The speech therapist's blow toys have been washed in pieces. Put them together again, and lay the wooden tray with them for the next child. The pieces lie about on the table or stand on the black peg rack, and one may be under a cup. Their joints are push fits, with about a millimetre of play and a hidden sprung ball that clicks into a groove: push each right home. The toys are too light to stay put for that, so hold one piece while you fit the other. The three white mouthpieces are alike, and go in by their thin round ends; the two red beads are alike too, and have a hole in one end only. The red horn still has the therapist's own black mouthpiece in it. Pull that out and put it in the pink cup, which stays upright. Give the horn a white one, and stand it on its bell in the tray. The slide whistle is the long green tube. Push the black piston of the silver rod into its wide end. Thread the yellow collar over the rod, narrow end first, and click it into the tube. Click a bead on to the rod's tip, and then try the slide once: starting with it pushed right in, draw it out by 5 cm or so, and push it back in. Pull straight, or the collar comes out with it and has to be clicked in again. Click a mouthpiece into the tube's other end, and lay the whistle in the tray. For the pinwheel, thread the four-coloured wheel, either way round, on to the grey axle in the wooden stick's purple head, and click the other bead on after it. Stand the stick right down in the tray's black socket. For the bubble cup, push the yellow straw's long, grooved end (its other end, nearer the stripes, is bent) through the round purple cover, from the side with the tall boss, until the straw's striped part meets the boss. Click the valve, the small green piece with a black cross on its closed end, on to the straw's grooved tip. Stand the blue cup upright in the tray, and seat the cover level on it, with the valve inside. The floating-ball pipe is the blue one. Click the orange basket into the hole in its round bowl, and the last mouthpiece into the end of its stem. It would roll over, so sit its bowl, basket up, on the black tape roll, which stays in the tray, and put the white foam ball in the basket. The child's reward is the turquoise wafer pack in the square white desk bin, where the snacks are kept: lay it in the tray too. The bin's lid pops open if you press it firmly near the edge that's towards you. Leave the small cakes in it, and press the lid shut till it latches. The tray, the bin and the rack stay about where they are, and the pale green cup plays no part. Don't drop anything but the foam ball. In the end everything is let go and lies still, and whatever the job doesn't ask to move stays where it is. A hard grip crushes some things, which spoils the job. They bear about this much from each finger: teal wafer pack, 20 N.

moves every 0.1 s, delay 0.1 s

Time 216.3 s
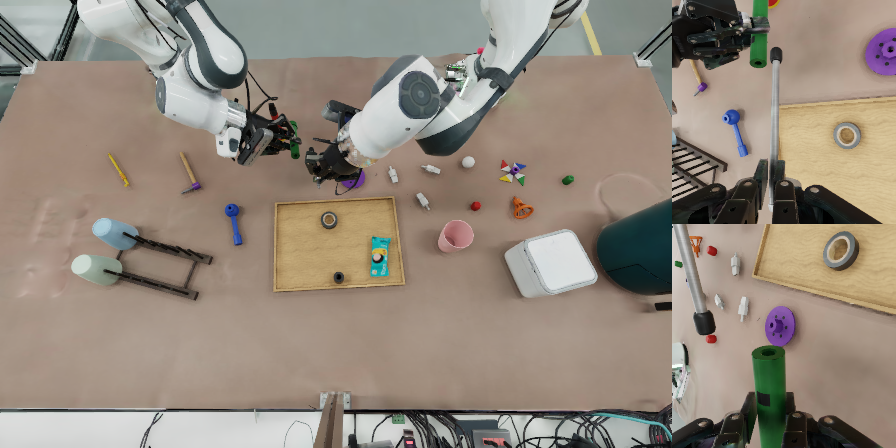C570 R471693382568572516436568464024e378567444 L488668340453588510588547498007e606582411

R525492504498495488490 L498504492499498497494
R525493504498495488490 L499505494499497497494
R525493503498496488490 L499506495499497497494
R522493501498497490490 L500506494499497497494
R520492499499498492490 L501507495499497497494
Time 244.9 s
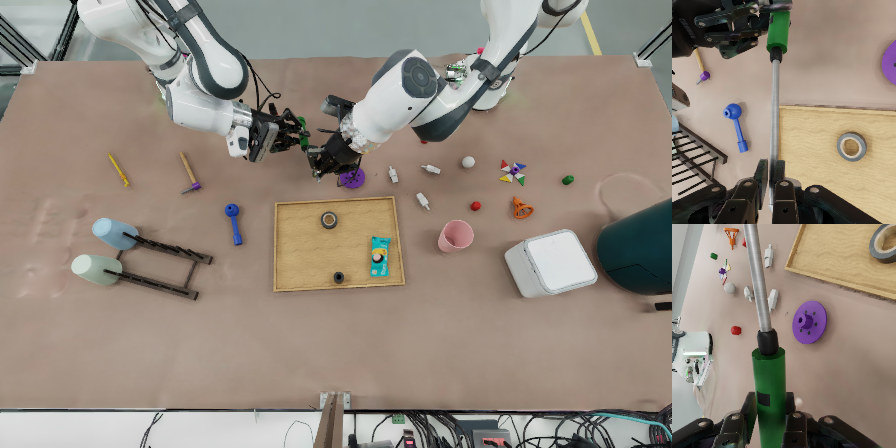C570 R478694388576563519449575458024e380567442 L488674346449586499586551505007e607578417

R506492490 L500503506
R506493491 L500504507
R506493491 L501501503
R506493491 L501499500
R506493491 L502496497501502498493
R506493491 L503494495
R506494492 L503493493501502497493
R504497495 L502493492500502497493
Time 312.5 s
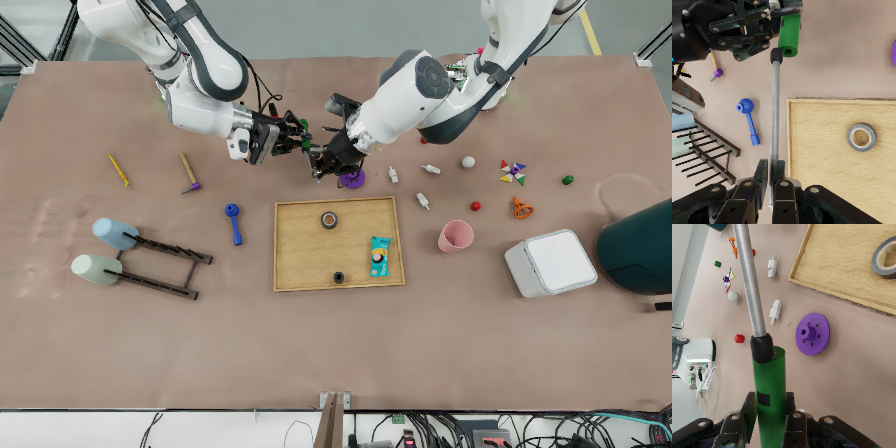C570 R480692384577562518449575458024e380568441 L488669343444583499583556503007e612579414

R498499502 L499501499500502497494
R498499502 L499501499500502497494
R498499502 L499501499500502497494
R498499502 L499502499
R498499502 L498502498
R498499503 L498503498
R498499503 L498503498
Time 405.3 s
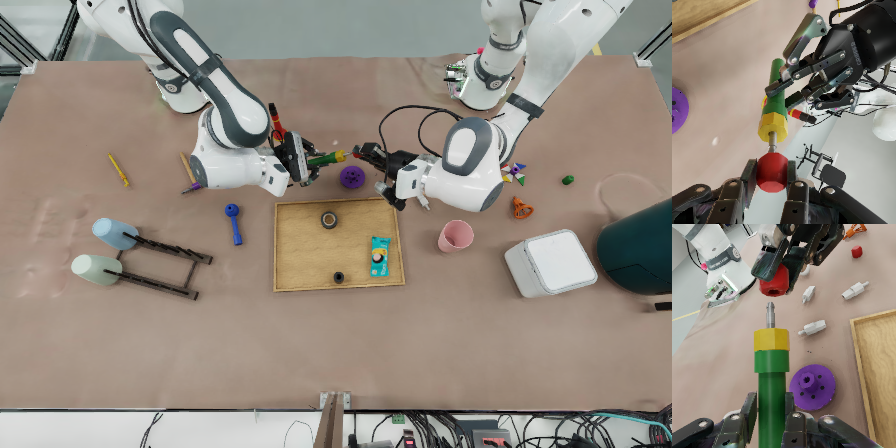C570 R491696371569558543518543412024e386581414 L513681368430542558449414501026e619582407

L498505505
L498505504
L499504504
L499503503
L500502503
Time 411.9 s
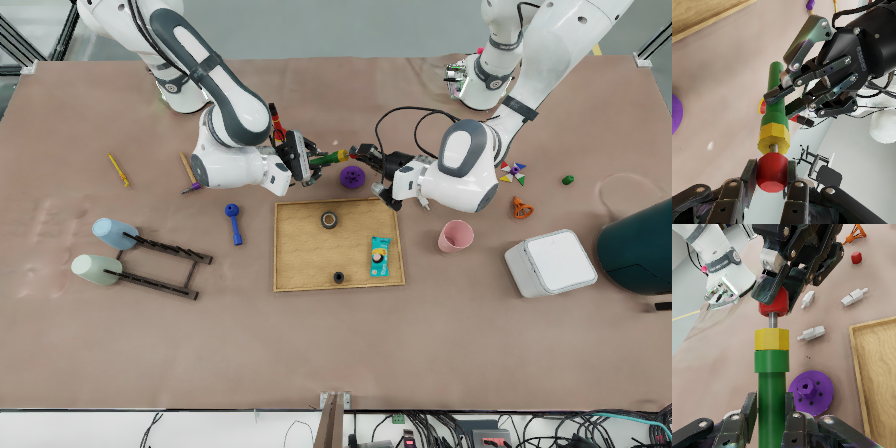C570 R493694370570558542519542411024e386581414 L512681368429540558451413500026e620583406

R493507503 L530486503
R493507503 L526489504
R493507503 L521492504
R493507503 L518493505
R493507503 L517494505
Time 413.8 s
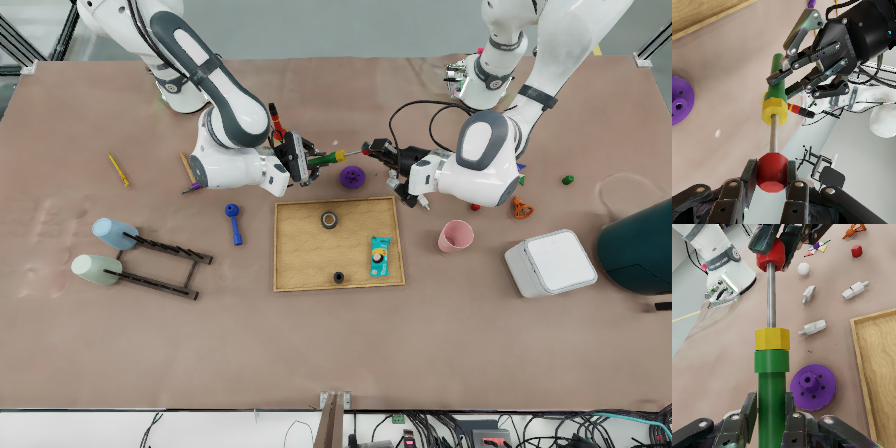C570 R491696371569558543518543412024e386581414 L519677368429542557449414501026e621579411

L501502502
L501502502
L501502502
L501502502
L501502502
L501502501
L501502501
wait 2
L498503501
L495505501
L491508501
L486510501
L482512501
L479515500
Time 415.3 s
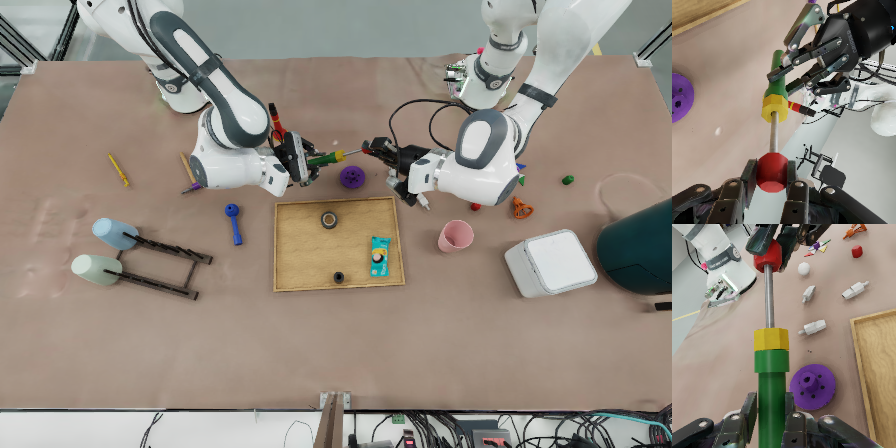C570 R491696371569558543518543412024e386581414 L519678369430542557449414501026e621579412

L476516500
L475517500
L473517499
L472517498
L470516498
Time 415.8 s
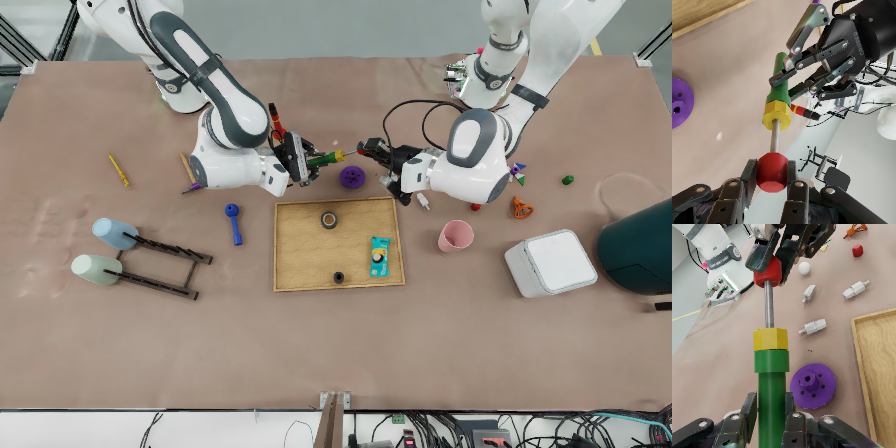C570 R491696371569558543519543412024e386581414 L516680370430544557448415502026e620580411

R501499498 L470516498
R501499498 L473514498
R501499498 L475513497
R501499498 L475513498
R501499498 L475513498
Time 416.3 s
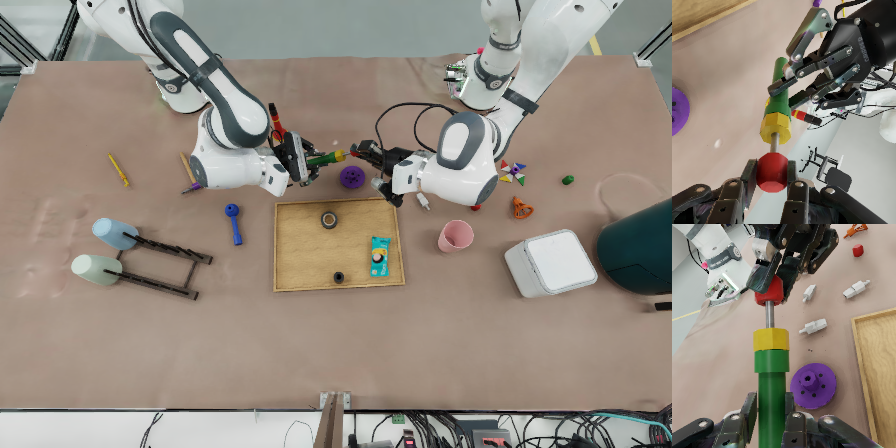C570 R491696371569558543519543412024e386581414 L512683370431544557448415503026e618582408

R501499498 L477512498
R501499498 L477512498
R501499498 L477512498
R501499498 L478511498
R501499499 L480510498
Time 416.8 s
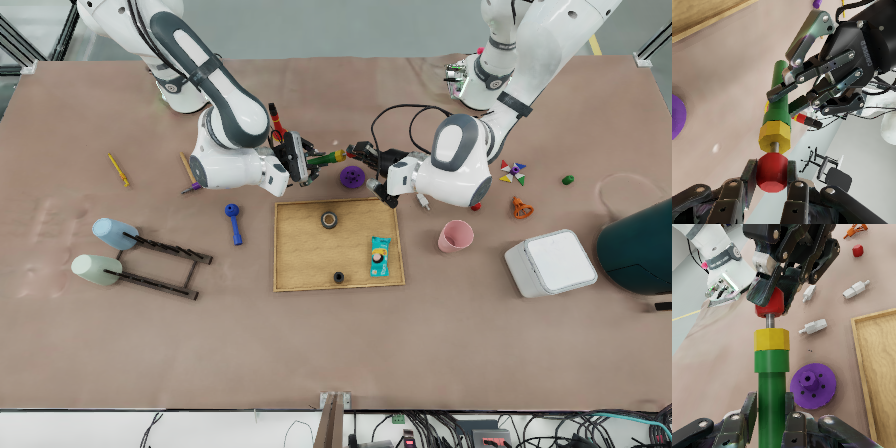C570 R491696371569558543519543412024e386581414 L509684370430544557448414503026e617583407

L482509498
L483509498
L485508498
R502499500 L488507499
R504498501 L489507500
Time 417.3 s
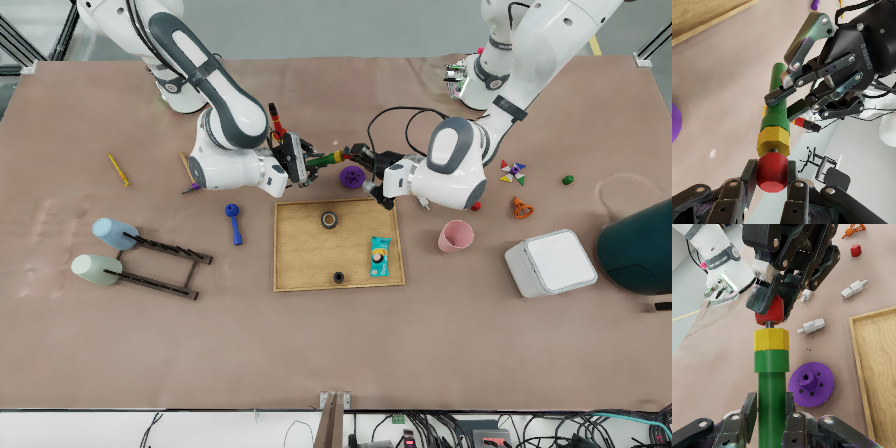C570 R490696370569558543518543412024e385581414 L507685369430543557449414503026e617584405

R504498502 L490506502
R505498503 L491506502
R505498503 L491506502
R505498503 L494504502
R505498503 L497502502501500500490
R505498503 L501499503
R505498503 L504497503500500500490
R505498503 L504497503500500500514
R504498502 L504497503500500500513
R504498502 L504497503500500500513
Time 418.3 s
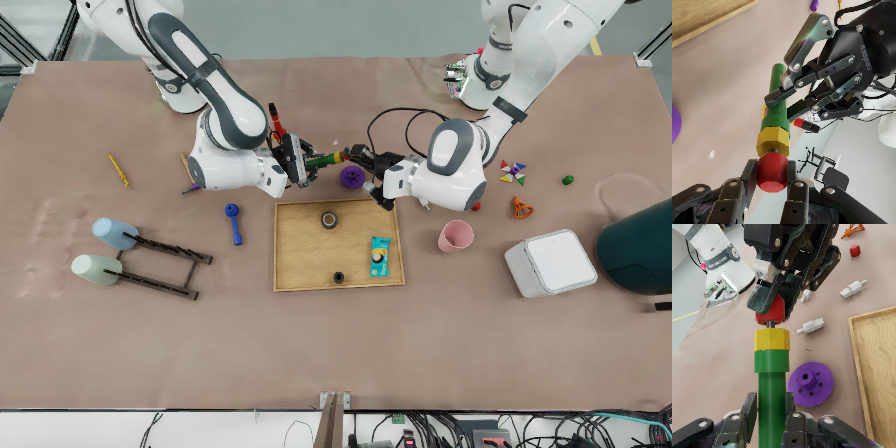C570 R490696370569558543518543412024e385581414 L507685369430543557450414502029e617585405

R502500502 L504498503500500500505
R498504502 L505498501
R495506502 L506499500
R494507502 L506499500
R494507502 L506499500
R494507502 L506499500
R494507502 L506499501
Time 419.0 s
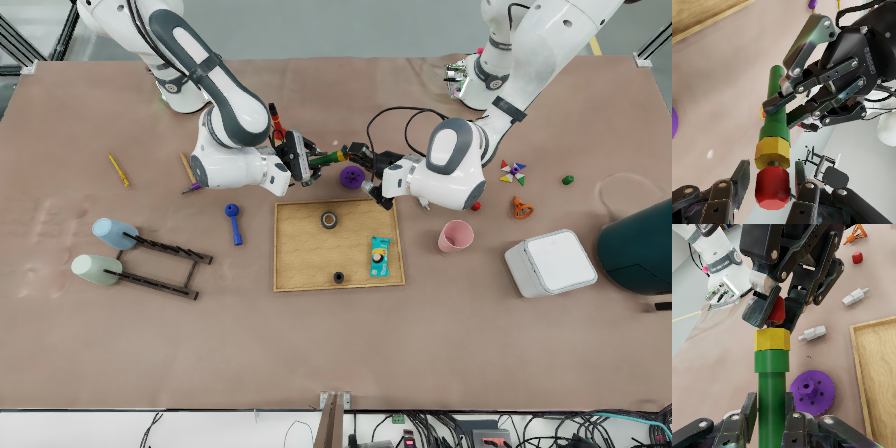C570 R493694370570558543519542411024e386581414 L507685369430542557450413503039e617585405

R494507502 L505499502
R495506502 L507497500
R497503502 L510494497
R499501502 L515491493
L519488489
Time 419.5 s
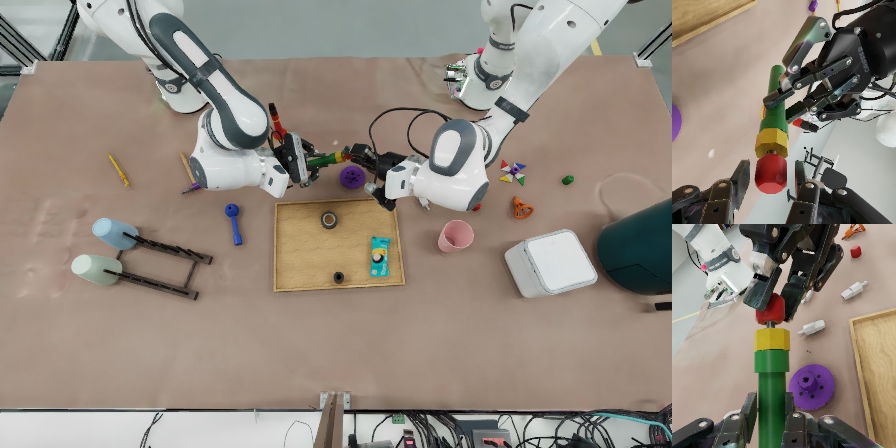C570 R491696371569558543518544412024e386581413 L508684368429542557450413502039e618585405

L523486486
L524485484
R486492499500502500490 L525493486498500493500
R473486498501503500490 L525502489498498488500
R460479497501505500490 L524508493498496484500
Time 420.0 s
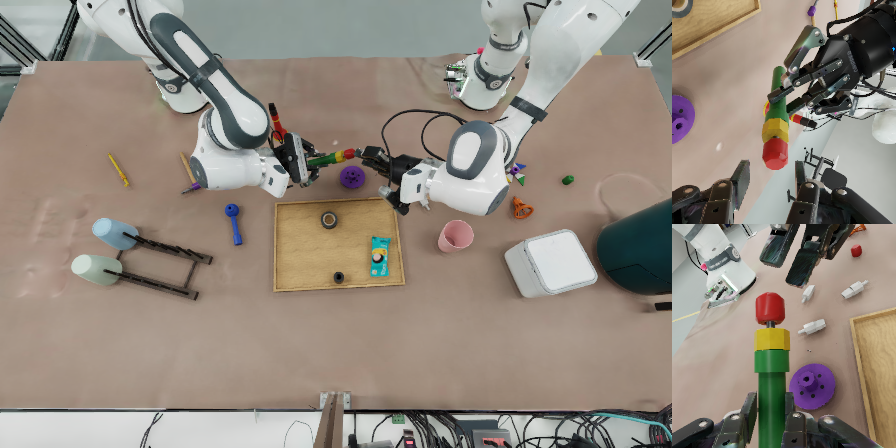C570 R490696370569558543518544412024e385581414 L516681364429543556449414502039e621583406

R465478500501504499490 L517507497499497487500
R461473502502504499490 L518510498498496485500
R459471503502504498490 L520514499497495484500
R455470504502505498490 L522517498497494481500
R452469503503505498490 L524517498497493480500
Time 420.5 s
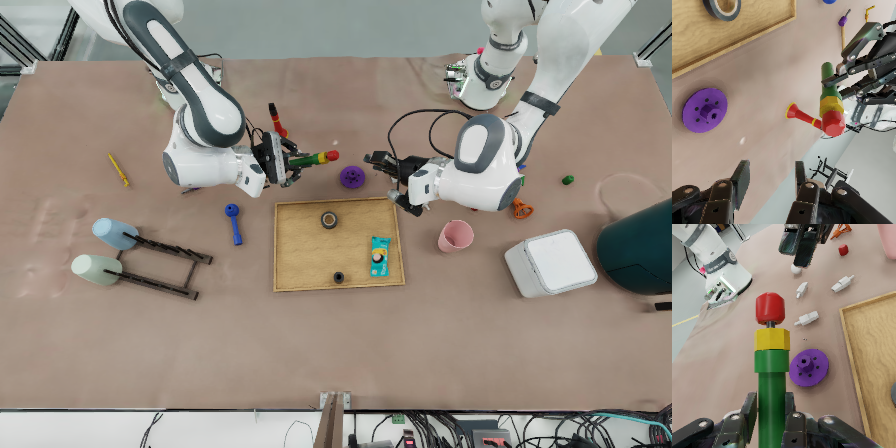C570 R478691368571558540513545412024e381576419 L522684362434554553437422500039e621580410

R450468503503505498490 L525516497496493480500
R450468503502505499490 L526515497496492480500
R464475504502504499490 L519510498496494485500
R465474503502504499490 L519510499496494485500
R465473503502504500490 L521512498496493484500
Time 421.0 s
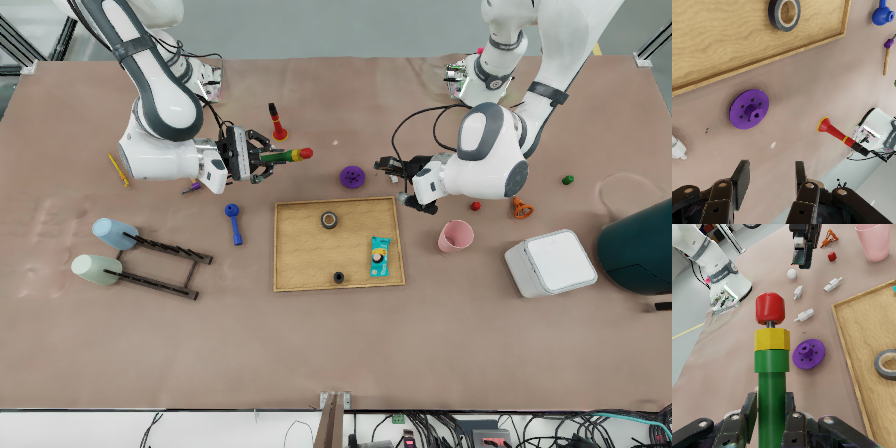C570 R463683366574556537507547412024e375571428 L530689360442567547423436496039e620577415

R461470500503504500490 L523514497496492482500
R466464491503505500490 L525515496495491482500
R474460484503504500490 L526514496494490482500
R482459481503504501490 L526513497494490482500
R497461477503503501490 L526513497494490482500
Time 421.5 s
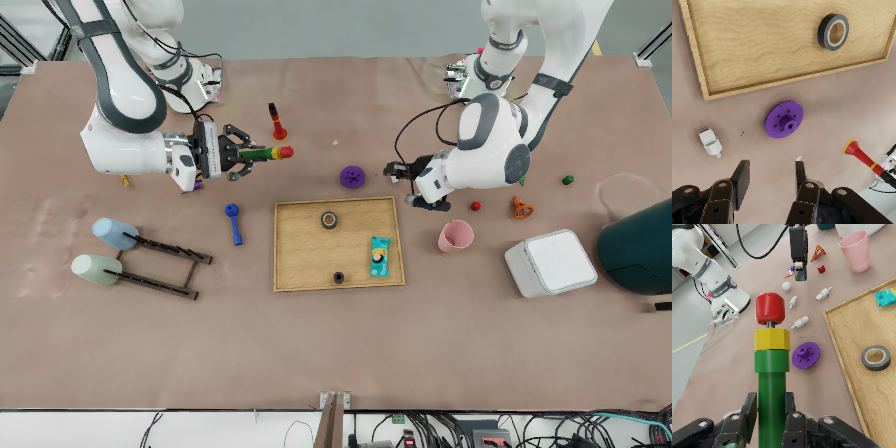C570 R453673362578554532502550413024e372568434 L538695359452579539413451491039e619575419

R509463473503503501490 L526512497494490483500
R517466471504502501490 L526512497494490483500
R524470470504502501490 L526512497493490483500
R530475469504502501490 L526512496493489484500
R534479468504502500490 L525511496493489484500
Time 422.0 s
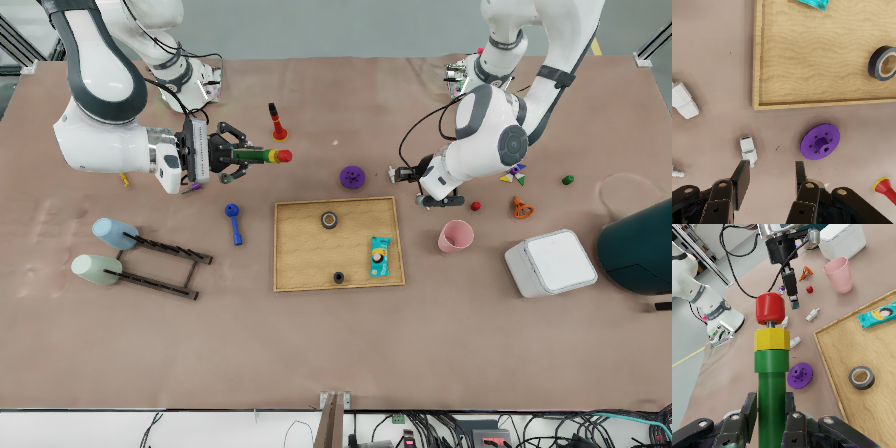C570 R457660352580554528495552415024e371568435 L547701357465589529407469482039e618573424

R539487468504502500490 L525511496492489485500
R544493469504503500490 L525511496492489485500
R547496470504504500490 L525511496492488485500
R551502475504504499490 L525510497491488485500
R553505480504505498490 L524510496491488486500
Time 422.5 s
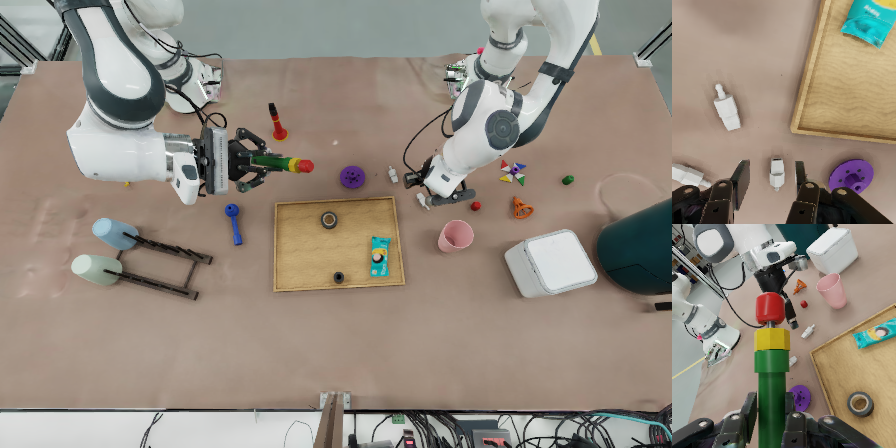C570 R470655344580553527491555417024e374571428 L555707355478596518405484472039e617571426

R553508483504505498490 L524510496491488487500
R553510485504505498490 L523511496490488487500
R552511487504505498490 L523512496490488487500
R553511487504505497490 L521512496490488488500
R539506488503504497490 L514507498492492492500
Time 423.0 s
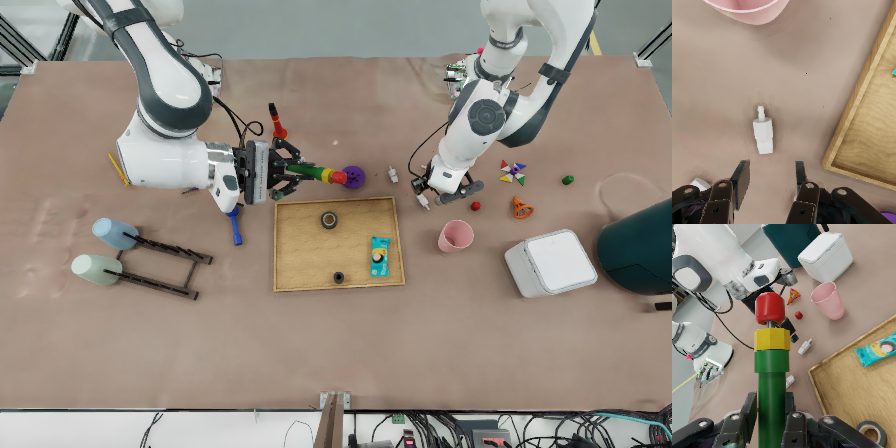C570 R488660341582553524487558420024e380575421 L564713354493600507409497459039e617571427

R539507488503504497490 L508508498494495495500
R540507487503505497490 L505510498496497497500
R545507487503505497490 L503513497497498498500
R538505489503504497490 L501512497497498498500
R537505489503504497490 L499510496
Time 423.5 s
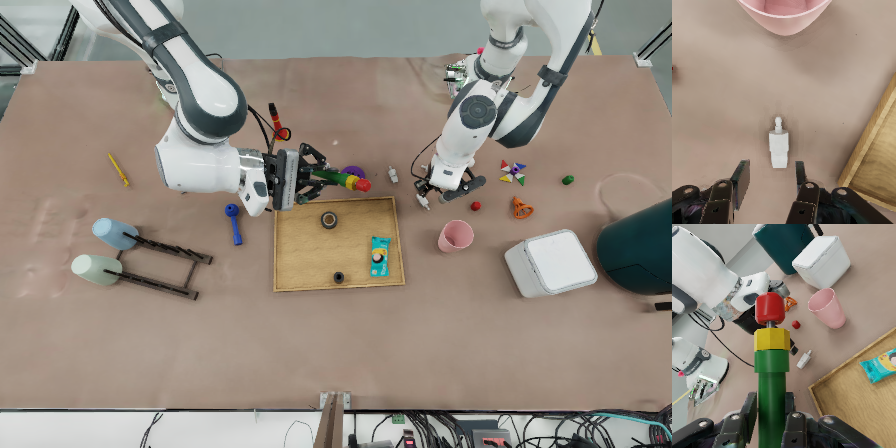C570 R501664340583551522483560422024e385580415 L568716354499600502411500455039e616571427

R533504488503504497490 L497508496
R531503487503504497490 L496507496
R529502488502504497490 L496506496
R524500489502503497490 L496506496
R521499490501503497490 L497505497
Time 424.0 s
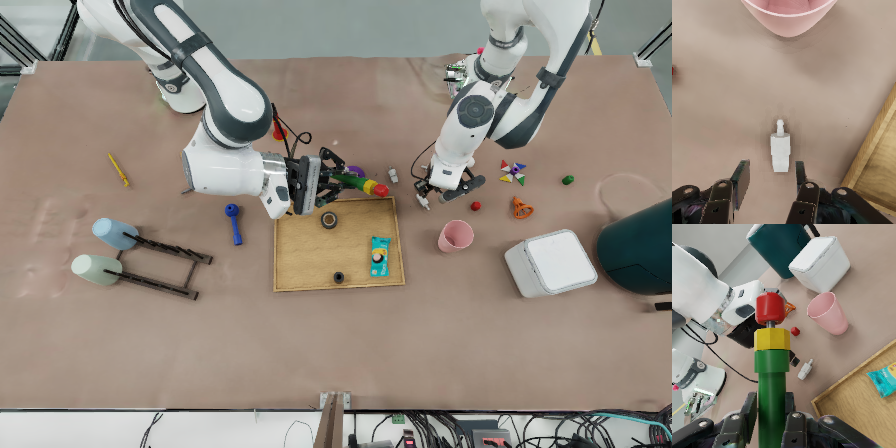C570 R511668340584550521481562424024e389584412 L568717354500600500411500454039e616571427

R518498490501502497490 L498504496
R517497490501502497490 L498504496
R516497490502502497490 L497503496
R517498490502503498490 L497503496
R517498490502503498490 L497503496
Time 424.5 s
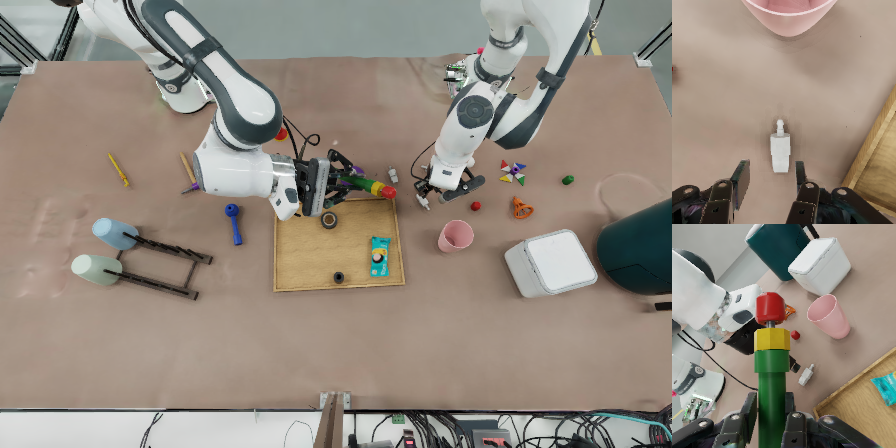C570 R515669339584550520481563425024e391586410 L568717354500600500411500454039e616572427

R515498491501502498490 L497503496
R512497492501502497490 L497503496
R509496491501502497490 L497503497
R507496491501502497490 L497503497
R507495491 L498502497
